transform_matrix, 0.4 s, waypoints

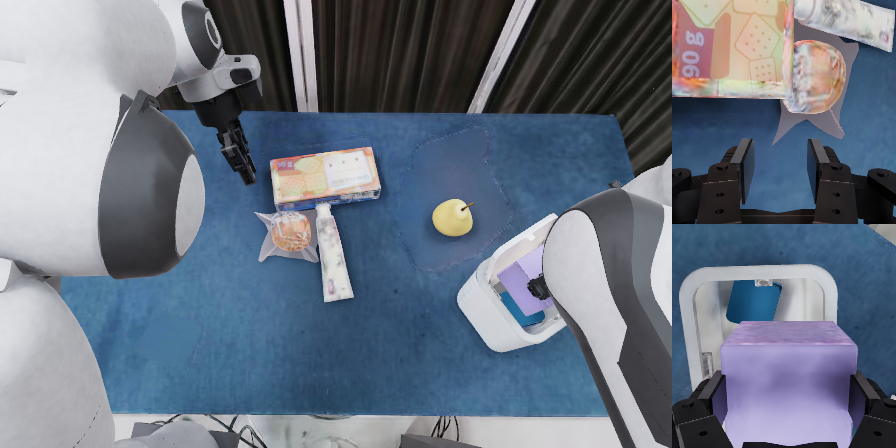R 301 -258 271, 0 7 -100, -59 80 6, 64. L 496 208 103, -45 -32 -83, -81 -23 53, 32. Camera 110 11 853, 37 4 -93, 10 -100 0
right matrix: -0.806 -0.592 -0.003 0.301 -0.591 0.804 0.070 -0.258 -0.040 0.058 -0.998 0.271; gripper: 0.064
left matrix: 0.360 -0.814 -0.455 0.496 -0.920 -0.230 -0.317 0.208 0.153 0.533 -0.832 0.103; gripper: 0.032

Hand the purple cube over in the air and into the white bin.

right matrix: -0.791 -0.611 -0.015 0.308 -0.611 0.792 -0.005 -0.280 0.015 0.005 -1.000 0.256; gripper: 0.051
left matrix: 0.352 -0.794 -0.496 0.506 -0.928 -0.226 -0.297 0.210 0.123 0.565 -0.816 0.097
